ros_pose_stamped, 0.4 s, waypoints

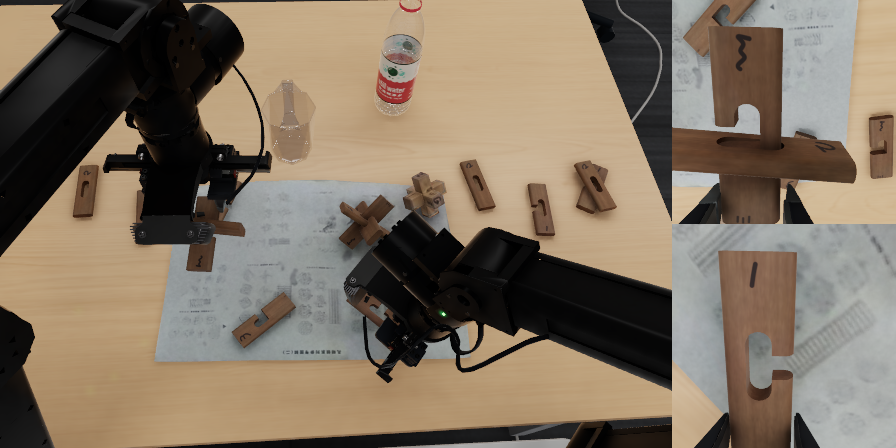R 187 -113 43, 11 17 -98, 76 -65 -3, 28. L 308 123 176, -7 -7 -100, 9 99 -7, 28. Camera -1 4 704, 46 -5 -88, -5 -100 3
right_pose: {position: {x: 0.1872, y: -0.1133, z: 0.0428}, orientation: {x: -0.903, y: -0.417, z: -0.085, w: 0.056}}
right_gripper: {position: 0.0279}
left_pose: {position: {x: 0.3083, y: 0.1231, z: 0.1763}, orientation: {x: -0.048, y: -0.998, z: 0.036, w: 0.033}}
left_gripper: {position: 0.0278}

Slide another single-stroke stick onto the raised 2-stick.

right_pose: {position: {x: 0.2284, y: -0.0329, z: 0.1021}, orientation: {x: -0.812, y: -0.440, z: -0.287, w: 0.254}}
right_gripper: {position: 0.0001}
left_pose: {position: {x: 0.3083, y: 0.1230, z: 0.1762}, orientation: {x: -0.047, y: -0.998, z: 0.036, w: 0.033}}
left_gripper: {position: 0.0004}
